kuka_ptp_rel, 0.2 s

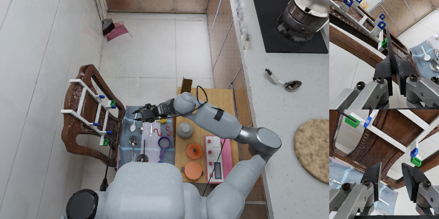R joints 10 50 -48 105 30 -16 -44, 419 134 439, 4 80 -60, 85 29 44, 30. L joints 157 -69 -24 -124 43 -29 -55, 110 251 361, 98 10 -16, -1 -83 -56, 6. Camera 28 -34 1420, 41 2 -91, 5 -100 1

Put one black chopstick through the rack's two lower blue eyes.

R: PTP_REL {A1 0.52, A2 1.25, A3 0.40, A4 -0.83, A5 2.45, A6 -3.26, A7 -0.79}
R: GRIP(30.5)
L: PTP_REL {A1 -0.13, A2 3.43, A3 -0.04, A4 -0.12, A5 -2.01, A6 1.24, A7 -1.70}
L: GRIP(0.0)
